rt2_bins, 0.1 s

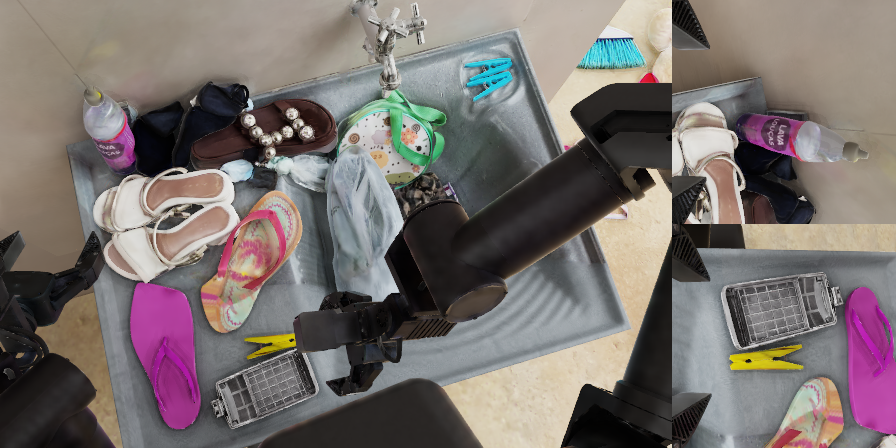R 214 -5 67, 2 45 -89, 99 -14 -4, 94. L 481 322 149, 78 -24 -58, -29 -96 1, 103. Camera 152 -2 1010, 26 -7 -96, -28 -96 0

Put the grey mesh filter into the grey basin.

0 124 136 128 129 128 134 22 128 128 128 128 128 128 0
